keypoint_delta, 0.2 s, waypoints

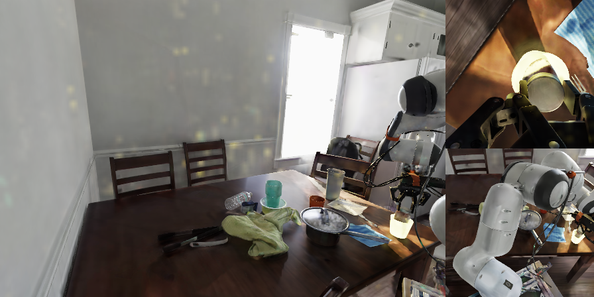R 810 460 868, -1 100 -2, -90 0 43, 44. Camera 592, 1 23 97, 100 -2 0

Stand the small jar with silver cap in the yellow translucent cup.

R501518499465501522538501486
